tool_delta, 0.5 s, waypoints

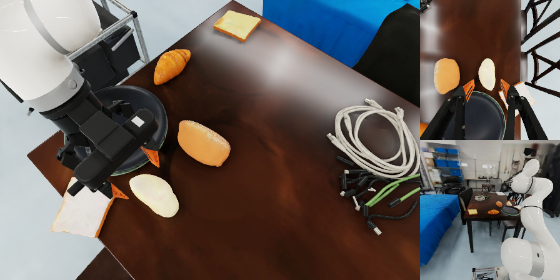R -149 553 192, 32 91 -25, -63 1 -77, 86. Camera 633, 0 89 46, 100 0 0

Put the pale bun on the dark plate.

R506496513499501499502
